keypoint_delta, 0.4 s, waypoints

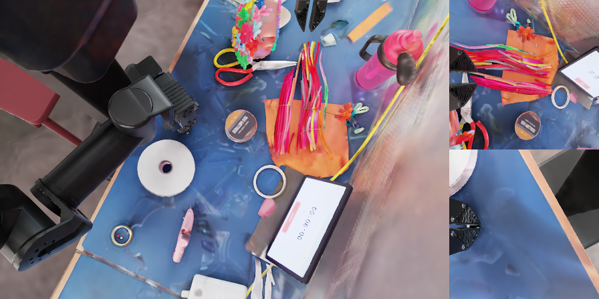R -106 861 225, 0 100 1, 80 -1 61, 3. L 195 690 426, 1 82 -57, -100 0 -1, 14. Camera 875, 0 98 18, 100 0 0

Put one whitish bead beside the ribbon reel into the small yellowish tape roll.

R503455471503500503498500494 L500500500496500500505500500
